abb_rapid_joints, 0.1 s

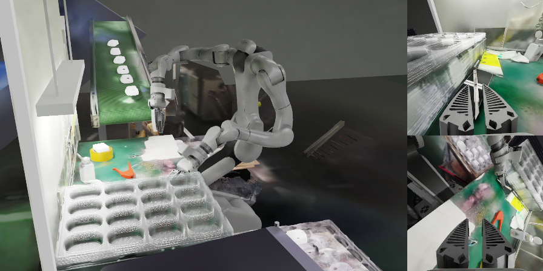R joints -1 -67 -87 -127 10 -13 60, 464 -55 430, 14 45 -88, 71 58 41, 41. L joints 105 10 -5 -131 -28 50 30, 539 346 295, 80 25 -54, 30 -95 0, 35. Camera 883 1744 1064, -33 -88 -34, -94 35 0
T_ROB_R: MoveAbsJ [-1.4,-67.3,-87.4,-126.9,9.5,-13.4,60.4], vmax, fine, tool0;
T_ROB_R: g_MoveTo 40.7;
T_ROB_L: MoveAbsJ [105.1,9.9,-5.1,-130.8,-28.4,49.7,30.4], vmax, fine, tool0;
T_ROB_L: g_MoveTo 35.2;

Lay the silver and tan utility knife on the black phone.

T_ROB_R: g_MoveTo 42.4;
T_ROB_L: MoveAbsJ [105.1,9.9,-5.1,-130.8,-28.4,49.5,30.4], vmax, fine, tool0;
T_ROB_L: g_MoveTo 38.2;
